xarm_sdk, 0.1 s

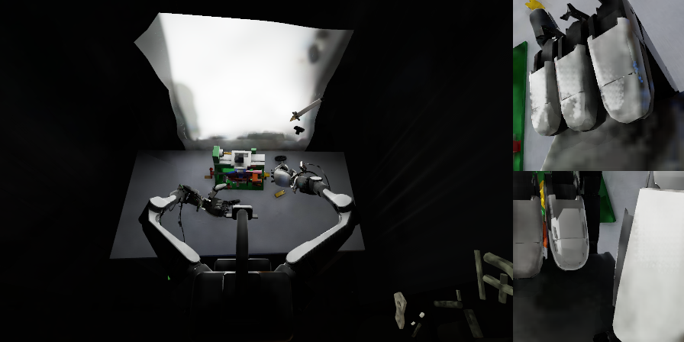R 549 -214 72, 50 -12 -86, -13 -99 6, 32, tips 39 103 69, 43 44 75, 26 76 4, 40 74 -8, 53 73 -26. L 385 66 123, 61 -75 27, -41 -58 -70, 86, tips 30 -131 73, 32 -19 78, 20 -73 12, 33 -72 -2, 47 -71 -16. Camera -172 -18 1301, 51 -3 -86, -1 -100 2
right.set_servo_cartesian([549.1, -214.0, 72.0, 175.8, -30.5, -5.6])
right.set_gripper_position(287)
right.move_thumb(39.1, 102.9, 69.1)
right.move_index(42.7, 44.1, 74.8)
right.move_middle(26.1, 75.7, 4.2)
right.move_ring(39.7, 73.7, -8.3)
right.move_little(53.0, 73.2, -26.0)
left.set_servo_cartesian([385.0, 66.5, 122.5, -69.2, -41.1, -155.1])
left.set_gripper_position(781)
left.move_thumb(30.5, -131.4, 73.4)
left.move_index(31.9, -19.0, 77.7)
left.move_middle(19.9, -72.7, 11.9)
left.move_ring(33.3, -71.8, -2.0)
left.move_little(47.3, -71.2, -15.5)

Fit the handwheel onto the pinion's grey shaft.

right.set_servo_cartesian([572.5, -216.6, 59.9, 172.1, -32.4, -1.2])
right.set_gripper_position(253)
right.move_thumb(39.1, 103.4, 69.2)
right.move_index(42.7, 43.7, 74.9)
right.move_middle(26.0, 75.7, 4.2)
left.set_servo_cartesian([383.4, 69.3, 130.2, -65.5, -37.4, -159.9])
left.set_gripper_position(850)
left.move_thumb(30.3, -131.9, 73.4)
left.move_index(31.8, -18.6, 77.7)
